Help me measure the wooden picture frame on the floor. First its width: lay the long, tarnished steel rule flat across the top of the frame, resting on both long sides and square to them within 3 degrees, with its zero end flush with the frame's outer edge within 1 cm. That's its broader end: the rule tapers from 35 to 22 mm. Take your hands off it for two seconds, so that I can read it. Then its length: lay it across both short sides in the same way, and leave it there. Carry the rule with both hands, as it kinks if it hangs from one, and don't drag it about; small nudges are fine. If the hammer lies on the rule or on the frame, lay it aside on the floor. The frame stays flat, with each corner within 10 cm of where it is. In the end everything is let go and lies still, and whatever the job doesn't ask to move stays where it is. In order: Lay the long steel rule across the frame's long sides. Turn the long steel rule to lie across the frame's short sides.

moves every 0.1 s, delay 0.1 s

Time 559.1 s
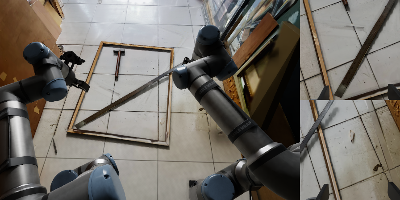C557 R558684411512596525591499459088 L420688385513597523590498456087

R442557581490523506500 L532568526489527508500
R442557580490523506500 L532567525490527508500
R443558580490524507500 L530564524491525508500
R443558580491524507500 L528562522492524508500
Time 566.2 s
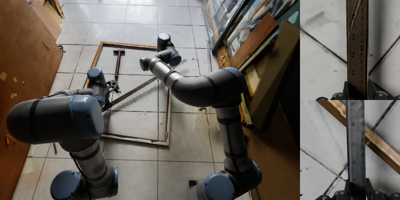C557 R525747462502600501559500419026 L437749398502600501559500419032

R532460472500517500490 L497459525500517500490
R546473455500526501490 L498471540500526500490
R556486441499533501490 L500481550500533501490
R557494432499536501490 L505489559499537501490
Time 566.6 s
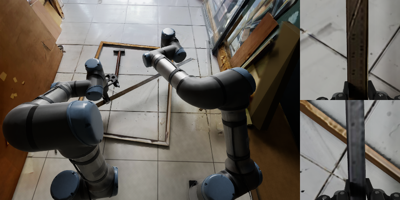C557 R533738455502600501547500411026 L437740405502600501547500411032

R556500426499539502490 L509494564499539501490
R551502423499540502490 L516497567499540501490
R546503421500540502490 L521498569500540501490
R537514428500536502490 L524510563500536501490
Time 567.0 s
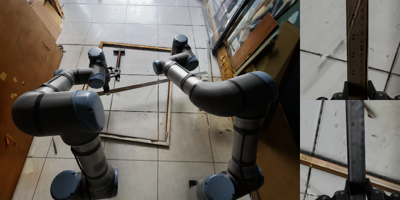C557 R546737437501600500516500401026 L439738420501600500516500401032

R530525435500532501490 L525522556500532501490
R520536454500523501490 L520534539500523501490
R512543470500515501490 L514542525500515501490
R507540483500508501490 L508540514500508500490
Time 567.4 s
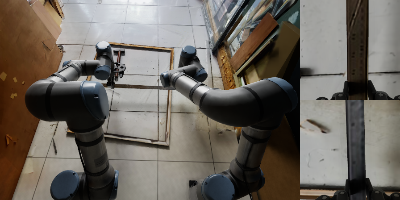C557 R552743423500600500491500400026 L445743432500600500491500400032

R503535491500504500490 L504536507500504500490
R502528495 L502528503
R501521497 L501521501
R501514498 L500514500
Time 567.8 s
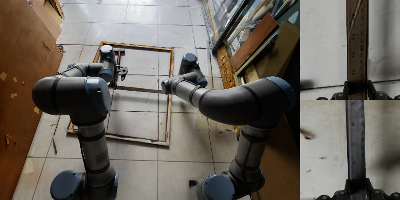C557 R553751421500600500488500401026 L446751434500600500488500401032

R501509499 L500509500
R501506499 L500505500
R501504499 L500504500
R501503499 L500502500
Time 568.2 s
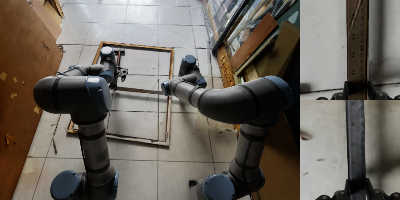C557 R553752421500600500488500401026 L446752434500600500488500401032

R501502499
hold
hold
hold
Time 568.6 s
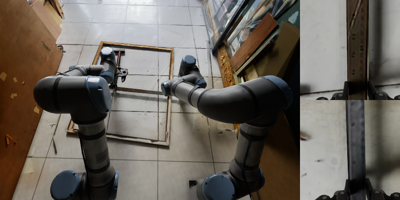C557 R553753421500600500488500401026 L446753434500600500488500401032

hold
R500499500500500500535 L500499500500500500528
R500499500500500500535 L500499500500500500528
R500499500500500500535 L500499500500500500528
R500499500500500500535 L500499500500500500528
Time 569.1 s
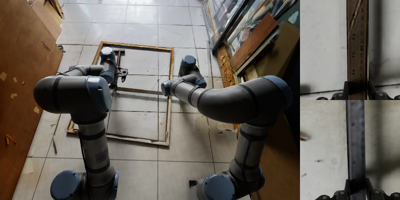C557 R553753421500600500488500401034 L446753434500600500488500401037

R499499500500500501526 L500500500500500500522
R499499500500500501512 L500500500500500500506
hold
hold
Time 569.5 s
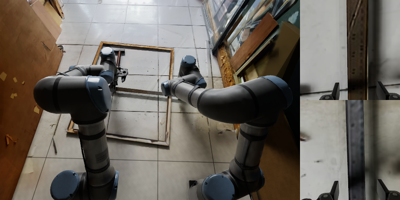C557 R553753421500600500488500401061 L446753434500600500488500401060

hold
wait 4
R500493501 L500492500
R500486500 L500485500
R500471500500500501500 L503469499500500502500
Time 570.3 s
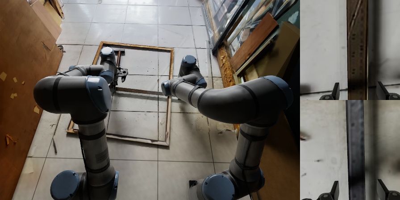C557 R553752421499600500488500401060 L446752434500600500488500401060

R500458501500500502500 L505455500501500503500
R499454501501500509500 L519453499501500510500
R498454502502500516500 L531454497502500516500
R498462502502500520500 L538463497502500520500
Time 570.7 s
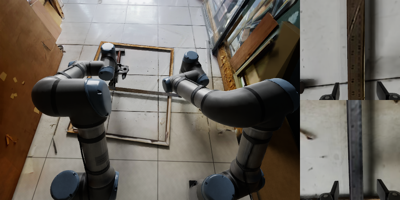C557 R553743421495600500488500401060 L448743434495600500488500401060

R498470502502500521500 L541471497503500521500
R498478502502500518500 L535479497503500518500
R498485502502500514500 L528485498502500514500
R499491501501500509500 L518491498501500509500
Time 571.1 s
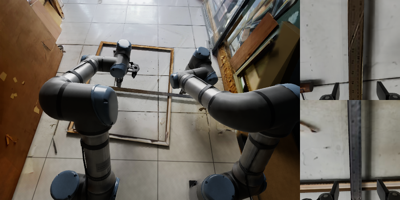C557 R553736421479598502488500401060 L457736433479598502488500401060

R499495500501500505500 L511495499501500505500
R500498500 L506498500
L503499500
L502500500
